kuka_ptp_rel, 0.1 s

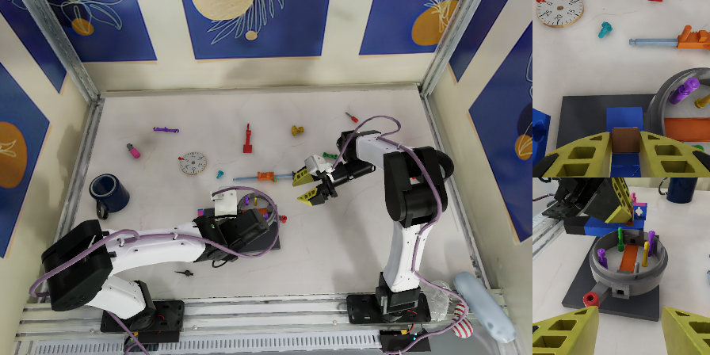R joints 10 114 71 -62 -71 -104, 285 -95 121, -24 91 -32, 97 25 -1, 39. L joints -64 83 44 -27 -43 -59, 236 90 100, 74 4 -67, 7 -100 2, 16. Camera -175 -7 977, 51 0 -86, -3 -100 -1

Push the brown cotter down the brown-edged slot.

R: GRIP(39.7)
L: PTP_REL {A1 -0.02, A2 0.05, A3 0.06, A4 -0.03, A5 -0.01, A6 -0.03}
L: GRIP(0.0)
